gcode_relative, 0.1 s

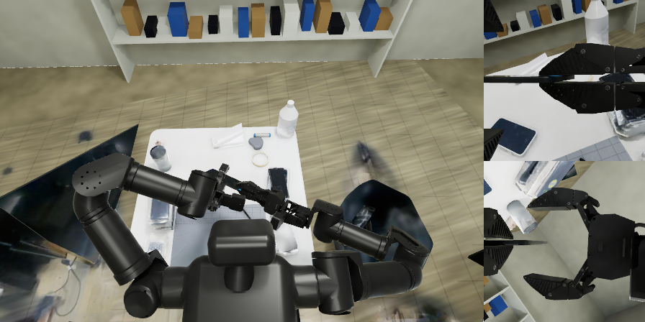R 391 -4 264, 51 86 -6, 54 -27 80, 7. L 425 62 261, 75 -15 -64, -58 30 -76, 108. Camera -138 -15 1227, 56 0 -83, -2 -100 -2

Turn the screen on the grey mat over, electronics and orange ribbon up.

T1 G91 G1 X0.1 Y-0.4 Z0.5 A5.8 B9.7 C-0.3 S0.0
T2 G91 G1 X-0.2 Y0.2 Z-0.4
